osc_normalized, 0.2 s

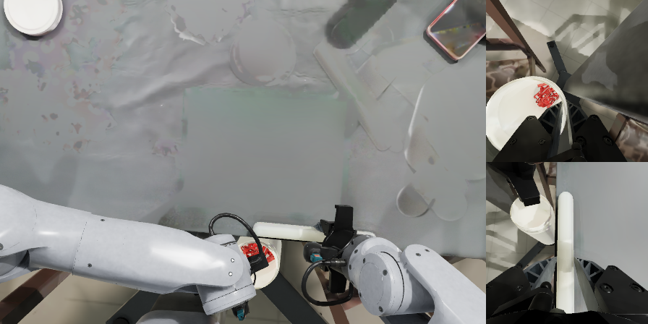R 166 -227 27, 0 33 -94, 100 -4 -1, 26. L 70 -74 -38, -32 -4 -95, -41 91 10, 5. Camera 366 -124 819, -9 4 -99, 4 -100 -5

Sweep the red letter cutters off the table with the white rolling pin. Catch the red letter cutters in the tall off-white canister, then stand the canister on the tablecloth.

[0.115, -0.177, 0.004, 0.001, -0.003, 0.000, 1.00, 0.013, -0.031, 0.171, -0.008, 0.001, -0.074, 1.00]
